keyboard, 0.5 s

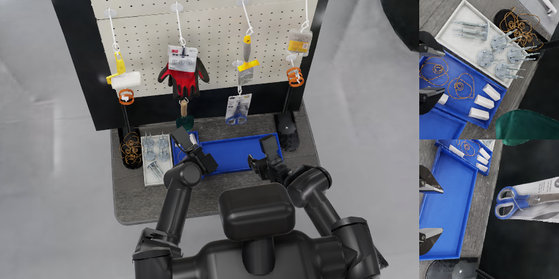R 165 1609 763, -29 66 70, 92 0 38, 51. L -79 1677 770, -29 89 36, 78 -1 63, 45. Camera 1761, 0 89 46, 100 0 0

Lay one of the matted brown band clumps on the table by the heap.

R> x1 L> a6 f39 w3 k4 q15 l4 x2
